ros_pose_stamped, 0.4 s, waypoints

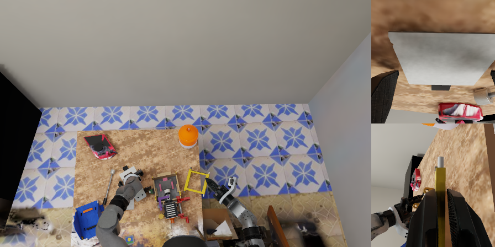R 328 -105 81, 75 62 -21, 2 -34 -94, 8. L 364 234 12, 42 26 -87, -52 85 0, 81. Camera 73 13 1146, 44 -3 -90, -3 -100 2
right_pose: {position: {x: 0.3285, y: -0.1046, z: 0.0814}, orientation: {x: -0.744, y: 0.230, z: -0.343, w: 0.526}}
right_gripper: {position: 0.0079}
left_pose: {position: {x: 0.3637, y: 0.2338, z: 0.0122}, orientation: {x: -0.264, y: 0.930, z: 0.068, w: 0.246}}
left_gripper: {position: 0.0810}

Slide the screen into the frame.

right_pose: {position: {x: 0.3285, y: -0.1047, z: 0.0813}, orientation: {x: -0.744, y: 0.229, z: -0.343, w: 0.526}}
right_gripper: {position: 0.0000}
left_pose: {position: {x: 0.3679, y: 0.2339, z: 0.0101}, orientation: {x: -0.268, y: 0.929, z: 0.069, w: 0.245}}
left_gripper: {position: 0.0822}
